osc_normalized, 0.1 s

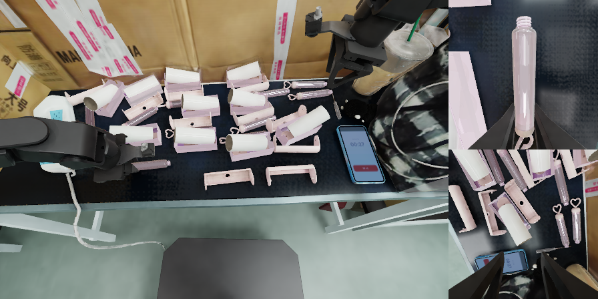R 558 -195 193, 7 13 -99, 98 -17 5, 42. L 422 262 15, 19 -17 -97, -98 -13 -17, 20. Base. Camera 217 24 484, 48 1 -88, 2 -100 0

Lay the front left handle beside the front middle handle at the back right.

[0.000, 0.000, 0.000, 0.000, 0.000, 0.000, 0.14, 0.000, 0.000, 0.000, 0.000, 0.000, 0.000, 1.00, 0.000, 0.000, 0.000]
